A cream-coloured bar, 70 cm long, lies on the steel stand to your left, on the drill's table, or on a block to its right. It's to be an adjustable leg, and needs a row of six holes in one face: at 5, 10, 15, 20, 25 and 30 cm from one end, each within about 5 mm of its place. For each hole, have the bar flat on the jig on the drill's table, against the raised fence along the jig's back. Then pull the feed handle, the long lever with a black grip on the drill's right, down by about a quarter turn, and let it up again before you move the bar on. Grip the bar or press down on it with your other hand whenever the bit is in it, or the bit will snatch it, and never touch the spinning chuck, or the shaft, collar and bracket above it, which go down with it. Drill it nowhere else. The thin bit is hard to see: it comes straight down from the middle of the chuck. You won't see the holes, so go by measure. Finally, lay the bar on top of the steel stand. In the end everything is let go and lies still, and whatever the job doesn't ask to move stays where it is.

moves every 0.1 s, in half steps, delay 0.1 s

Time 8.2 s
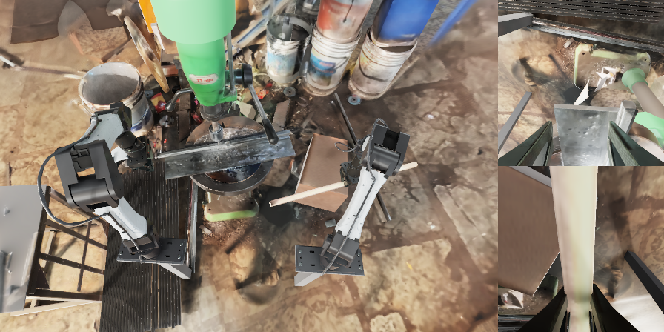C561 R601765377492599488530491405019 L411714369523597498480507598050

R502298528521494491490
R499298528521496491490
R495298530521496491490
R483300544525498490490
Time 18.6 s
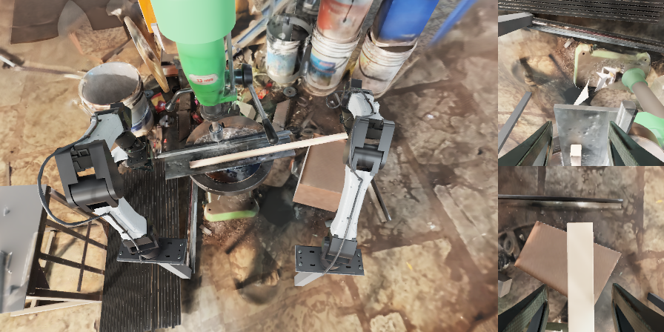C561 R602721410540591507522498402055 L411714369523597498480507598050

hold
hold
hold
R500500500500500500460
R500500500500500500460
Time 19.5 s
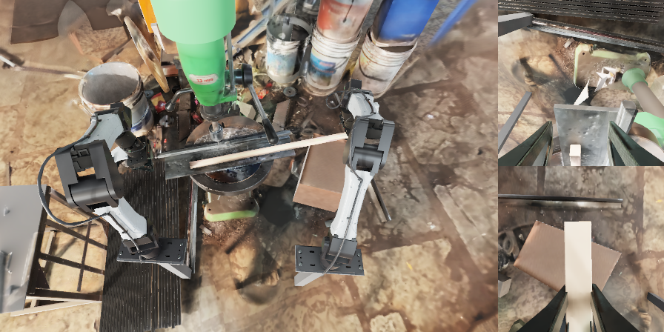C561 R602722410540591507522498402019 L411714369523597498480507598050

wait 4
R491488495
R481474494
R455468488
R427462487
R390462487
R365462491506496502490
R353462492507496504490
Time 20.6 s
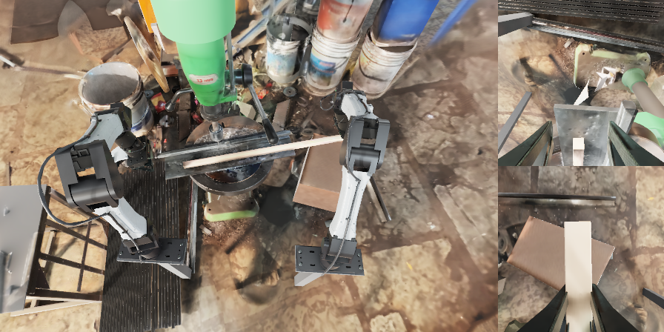C561 R594722407543590503520494402018 L411714369523597498480507598050

R356462492509500505490
R360462490512502508490
R365462491513504509490
R364464488515506510490
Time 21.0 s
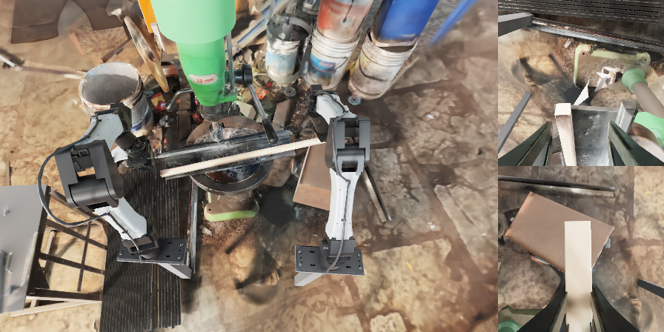C561 R573722404545589502523491403018 L411714369523597498480507598050

R363466490515506510490
R373472493515506510490
R389476497514506512490
R414484502512506510490
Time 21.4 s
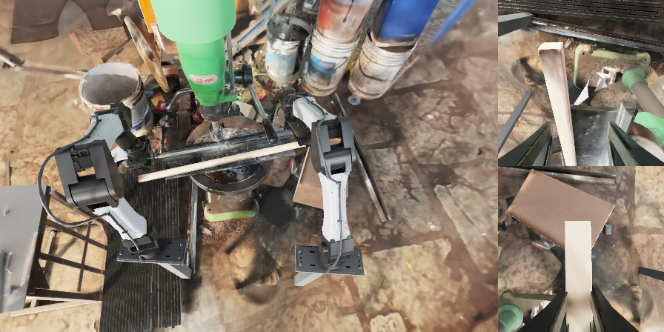C561 R554722399544590503524492403018 L411714369523597498480507598050

R431490506512506510490
R444492510511506509490
R451494511511506509490
R458494511508506509490
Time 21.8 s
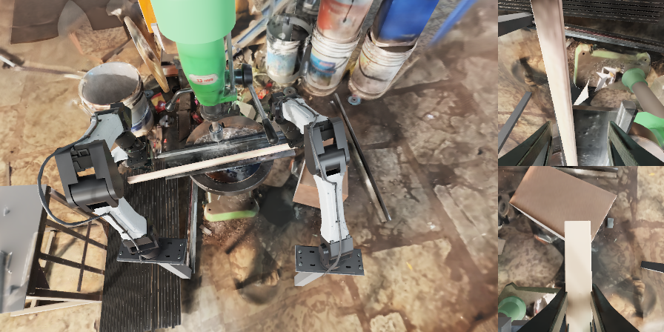C561 R547722398544590505523494403019 L411714369523597498480507598050

R465494512508506509490
R468494512508506509490
R470494513508504509490
R470494513508506509490
R470494511506504508490
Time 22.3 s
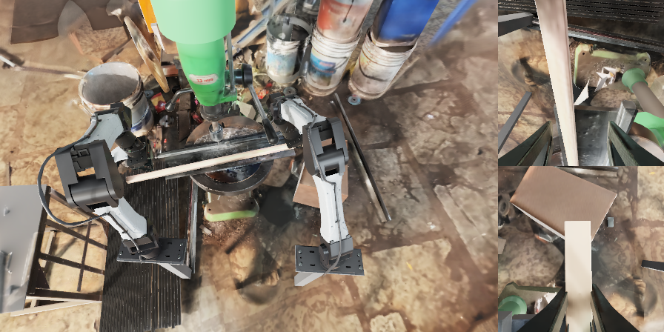C561 R546722398544590505523494403018 L411714369523597498480507598050

R472494510506504508490
R479494509506504508490
R489494506505504507490
R495494506502502507490
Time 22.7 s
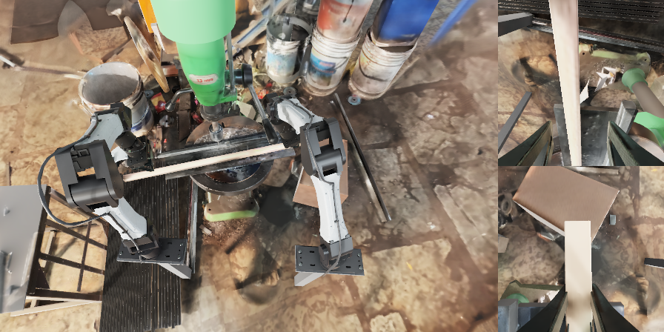C561 R543722398544590506522495403019 L411714369523597498480507598050

R496494505502502507490
R496492505503502505490
R496492505
R499494504
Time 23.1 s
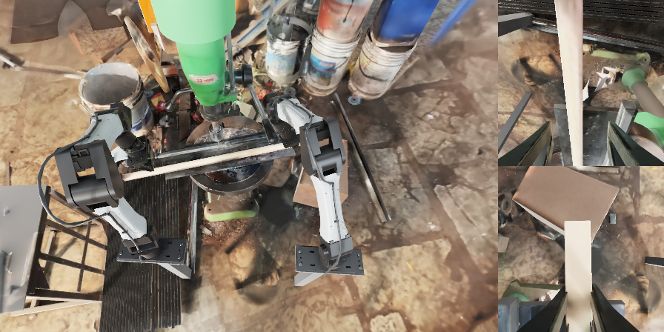C561 R543722398543590506522496403019 L411714369523597498480507598050

R499494504
R499494504
R500494503
R502494501
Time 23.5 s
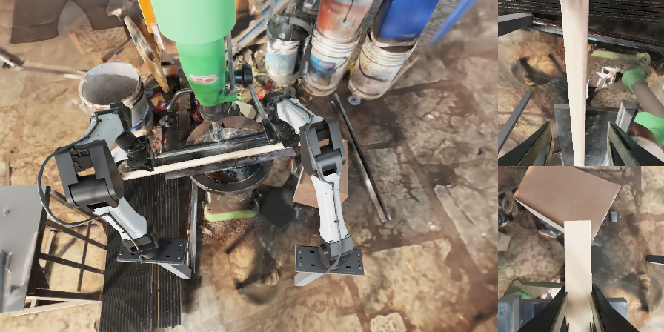C561 R542722399542591506522496402018 L411714369523597498480507598050

R500494500
R500494500
R502494501
R502494501
R502494501
R502494501
R502494501500500500537
R502494501500500500537
R506494500500498497527
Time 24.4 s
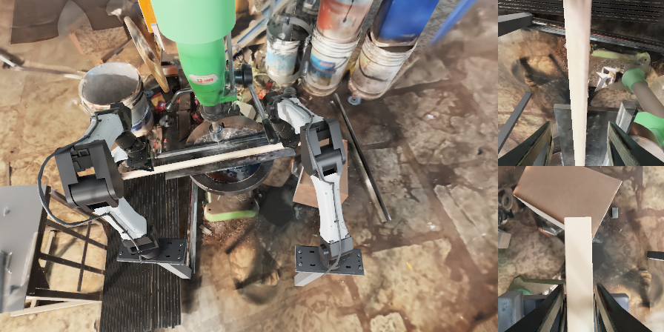C561 R541722399538592506520498402041 L411714369523597498480507598050

R514500496498496490500
R515504495496496489500
R515504495496496489500
R514504496498496490500
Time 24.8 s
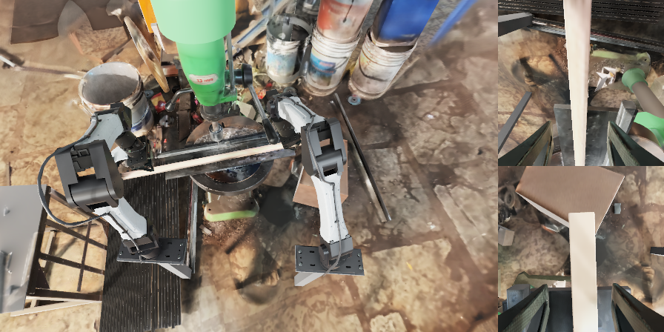C561 R540721400537593507520499402055 L411714369523597498480507598050

R511506496497496492500
R508506494495496493500
R511482496
R515458497
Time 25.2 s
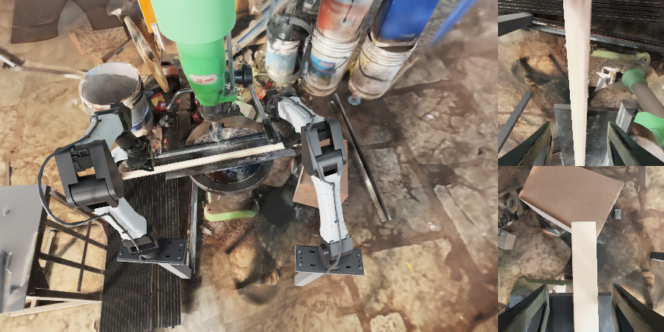C561 R542720400540591507521499402055 L411714369523597498480507598050

R517418493505486504500 L500510500
R517382496515472513500 L500522500
R513374479521456518500 L503544497
R505394464519444521500 L505562491
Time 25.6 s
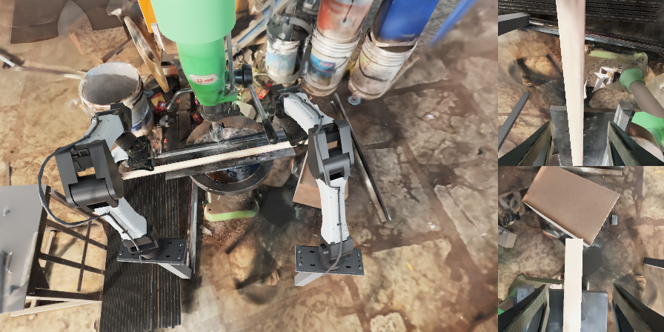C561 R545707398539591513528502404055 L411716370523597500480505598050

R498432448510436519500 L506562490496502499500
R492454442506430518500 L506552487496502499500
R489462443504428520500 L505536491
R485458444507426519500 L504528493
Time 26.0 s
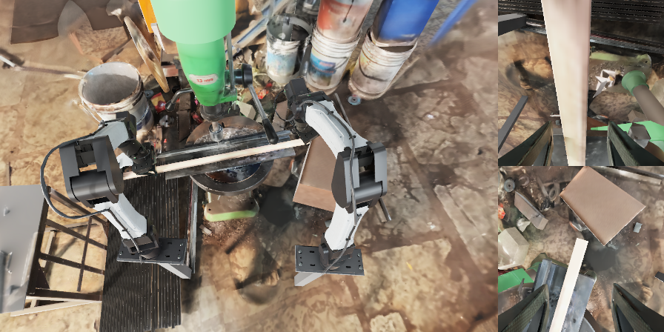C561 R547692391523591535553518417055 L411725369523597500480505598050

R481456446510426522500 L502518494
R476456448512424523500 L504510493
R474456448512422523500 L502506494
R468456448513422525500 L504506495
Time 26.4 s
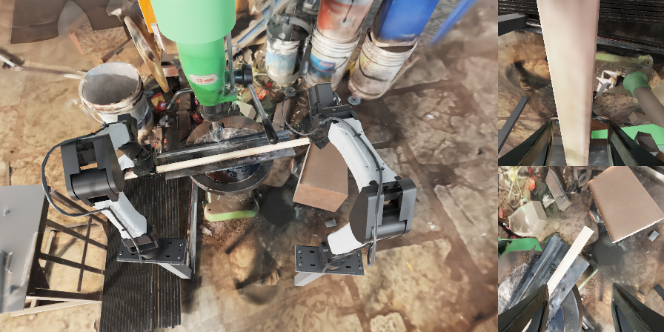C561 R548681382502588547574530440055 L411727369523597499480505598050

R461454447515420526500 L504506495
R458452445515420526500 L502506494
R448448441515418526500 L501504496
R438440443519418527500
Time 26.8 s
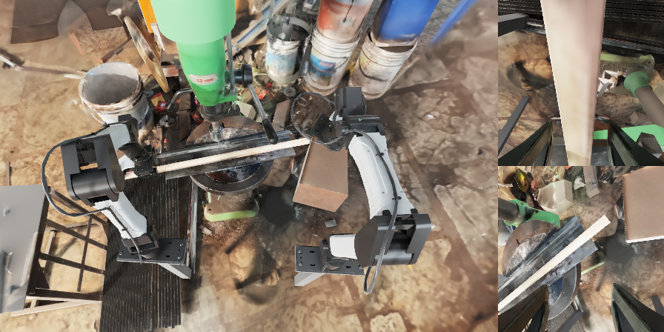C561 R548672374478583551586541470055 L412727368523597499481506598050

R421422447522418530500
R407400451528418532500
R385382456532424533500
R369378455531430532500
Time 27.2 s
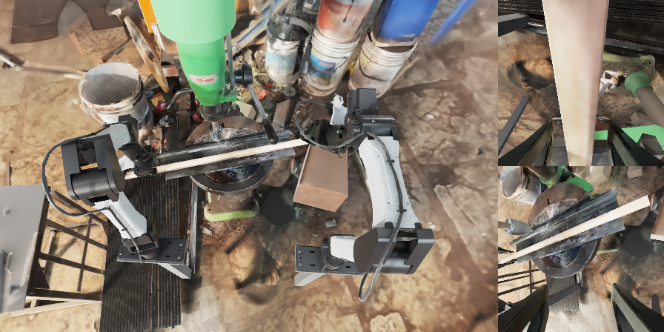C561 R539664364453577543586550503055 L412728368523597499481506598050

R374392457523442528500
R391408461517452526500
R420432470510466519500
R437448478506474518500
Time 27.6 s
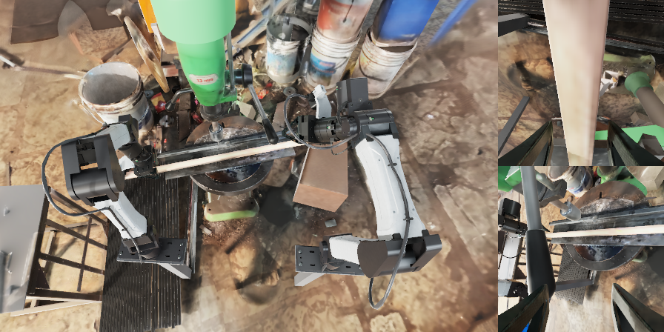C561 R523649358436567537577555533055 L412728368523597498481506598050

R456468486501482514500
R470480492498488511500
R477484496496492510500
R480484499496492510500
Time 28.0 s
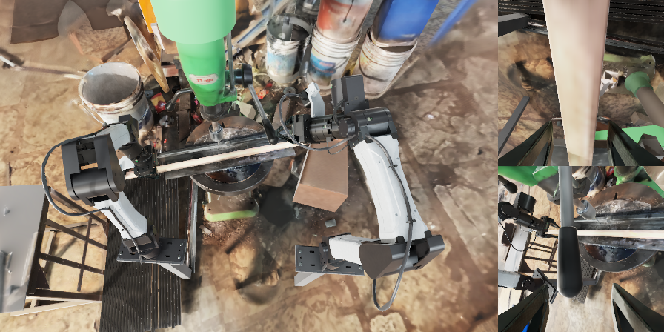C561 R519646356432565535573556539055 L412728368523597498481506598050

R480484499496492510500
R480486499496492510500
R484490497495494509500
R489494498496496507500
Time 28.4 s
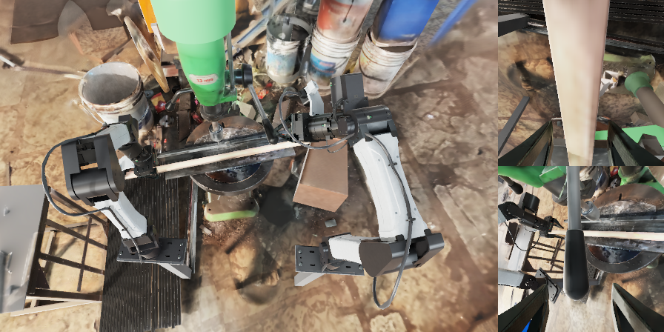C561 R518644356430563533571557540055 L412728368523597498481506598050

R494496498
R496498499
hold
hold
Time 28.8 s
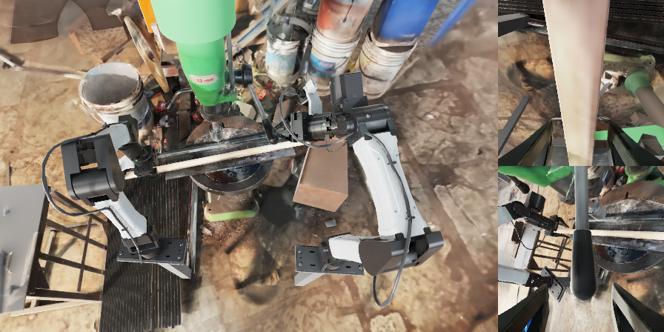C561 R516644356428562531569560541055 L412728368523597498481506598050

hold
hold
R488512508 L500500500500500500460
R474522515 L500500500500500500460
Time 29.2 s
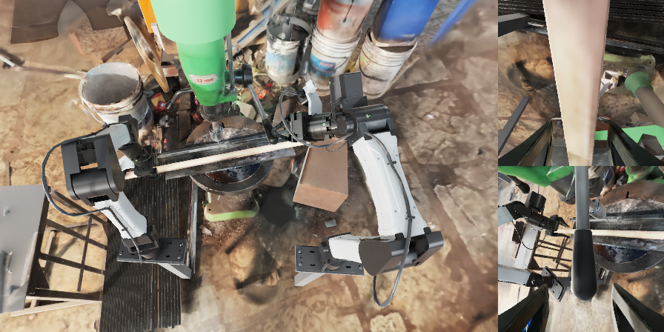C561 R516643356427561531569560541055 L412728368523597498481506598040

R467540517 L500500500500500500471
R471560518490506494500 L500500500497502500482
R481560516488508492500 L500500500499502502482
R490552512490508494500 L499500502500502500482
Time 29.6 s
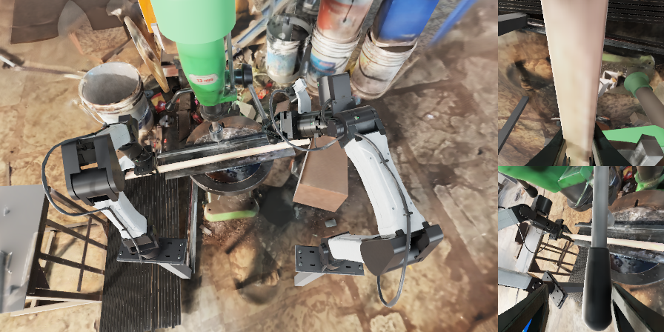C561 R510645358426559532566560545055 L412728368523597499480506598019

R498540506491506495500 L497492503
R503534503491506495500 L496484505
R506530502494504495500 L480484520
R506530502494504495500 L464482532502500501490
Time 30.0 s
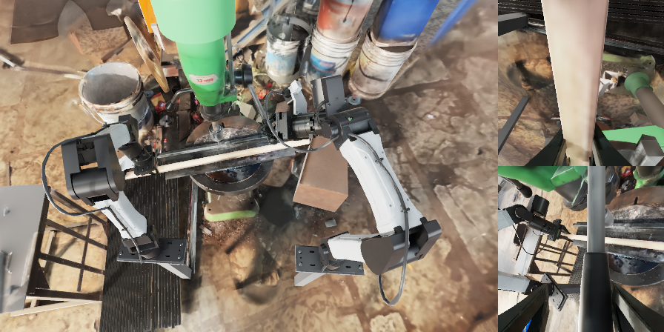C561 R508647359426559532567561543055 L412728368524597498480507598019

R506528502495504493500 L448484545504500501490
R506528502495504493500 L433486556509498502490
R506522502497502495500 L431490549509494502490
R504514501 L436492540507492504490
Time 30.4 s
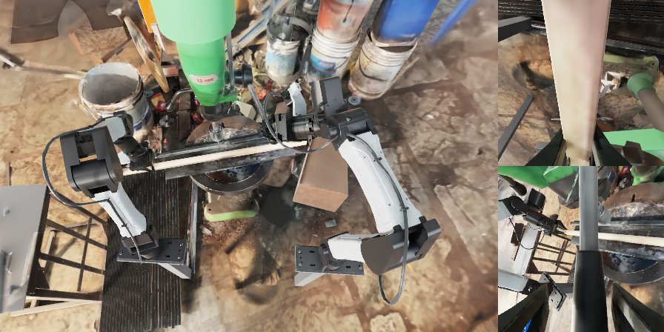C561 R508649359427561532568560541055 L407728372525597494483510598019

R502506501 L446494532507490504490
L451496526507490504490
L462496520506490505490
L469494518505490504490
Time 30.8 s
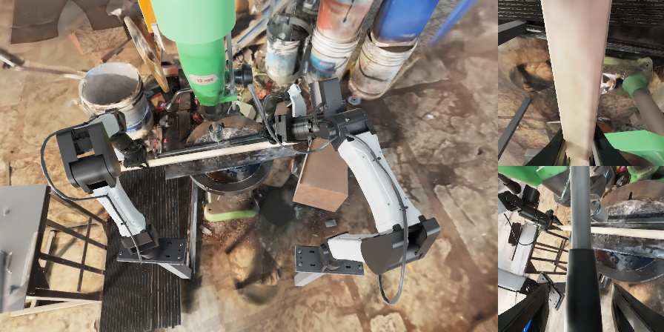C561 R509650360428562532569560540055 L402728375526597496484509598019

L473496516503490505490
L473494516503490505490
L474494515505490504490
L474494515505490504490
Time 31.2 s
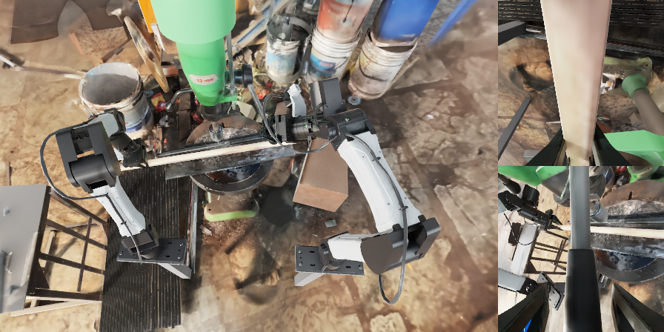C561 R509650360428562532569560540055 L402728375526596496484509598019

L475494513503490505490
L481496510503490505490
L486496507502492504490
L492496503500492503490
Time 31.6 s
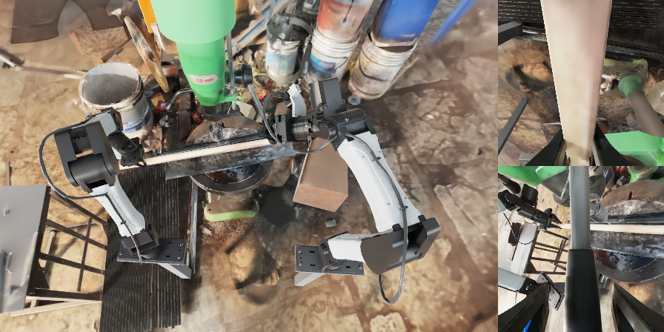C561 R509650360428562532569560540055 L399728376526597498482507598019

L496496502500494503490
L496496502500494503490
L496496502
L497496500
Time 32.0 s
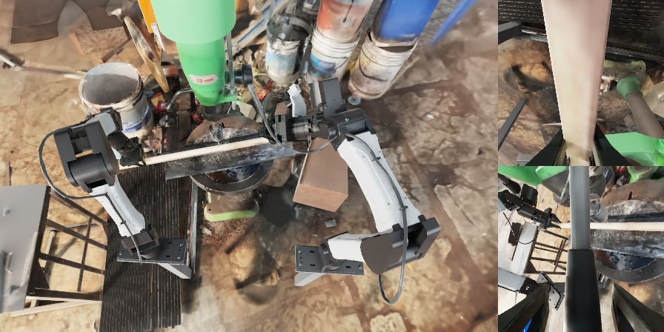C561 R509650360428562532569560540055 L399728377525597498481507598019

L497496500
L497496500
L497496500
L497496500
L497496500
L497496500
L499496502
L499496502
R500498500499500502460
R500498500499500502460
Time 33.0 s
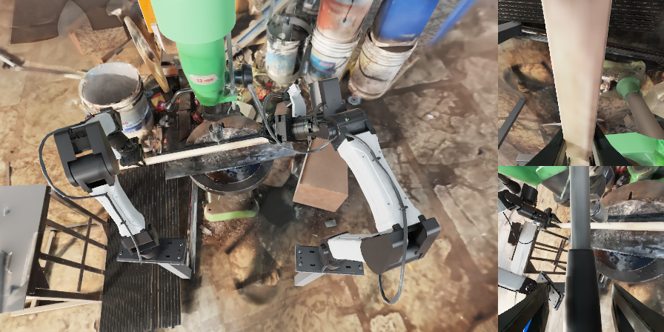C561 R509650360428562532569559541045 L399728377525597498480507598019

R500498500500500500466
R497494497500500503474
R497494497500500503474
R497496497500500503474
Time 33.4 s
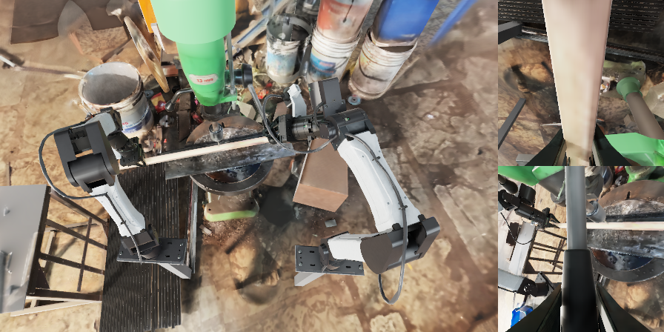C561 R509651360429563532570559540027 L399728377525597498480507598019

R497496497
R497496497
R497508500506498502490
R497522503514496502490
R496538510521494500490
R495550515525492498490
R495568527535490496490
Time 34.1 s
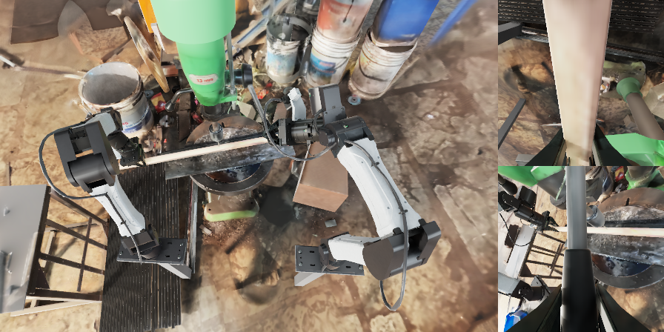C561 R509654361428559536569557544027 L399728377525597498480507598019

R493584539543488493490
R494592553549486489490
R493592563553488488490
R491590577557490486490
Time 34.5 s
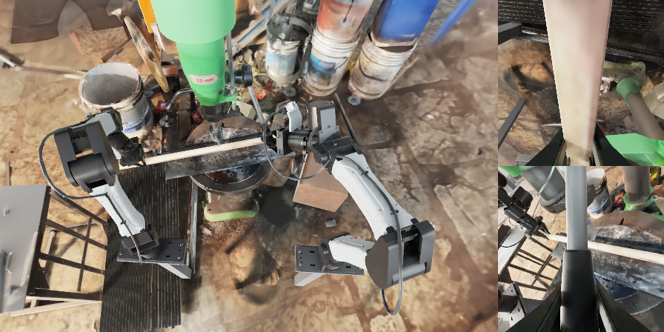C561 R508664365426551545567546558027 L399728377525597498480507598019

R492586588561492484490
R491572598563496483490
R492562601562498480490
R491548608562502480490
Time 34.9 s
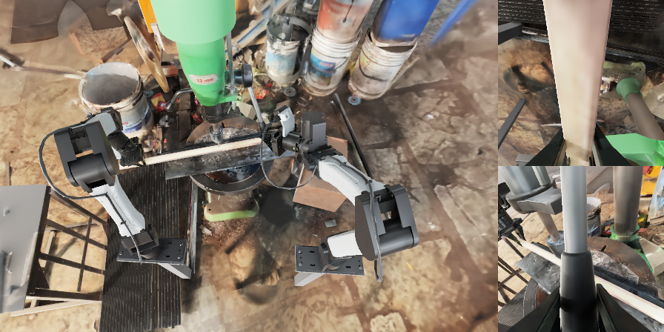C561 R507678379425536556565522573027 L399728377525597498480507598019

R491536614564506481490
R492522620565508480490
R491512627567510478490
R490498624564514478490
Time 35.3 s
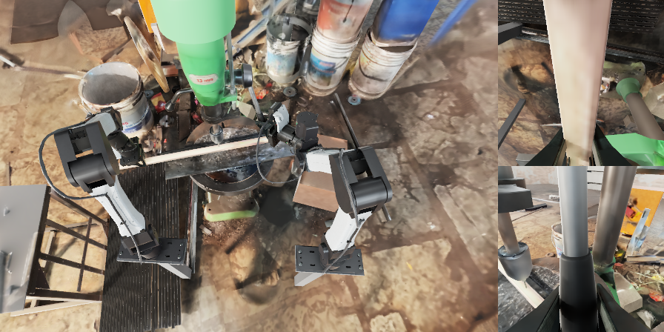C561 R505684396425517564564493576027 L399727377524597498480507598019

R491488617561516481490
R494480601553518482490
R495478588547518485490
R498480567537518487490
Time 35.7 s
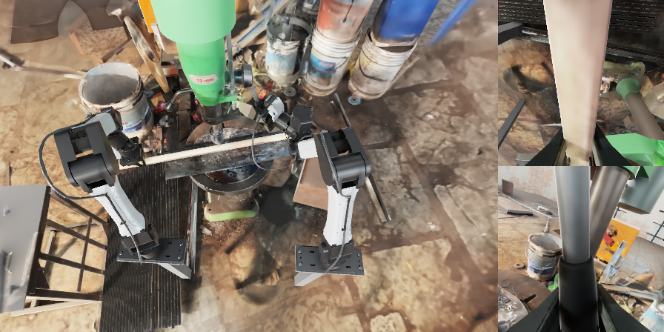C561 R503683415428498569565465567027 L399727377524597498480507598019

R500482555530516489490
R501488538519516490490
R502492528515514492490
R505504507502512494490
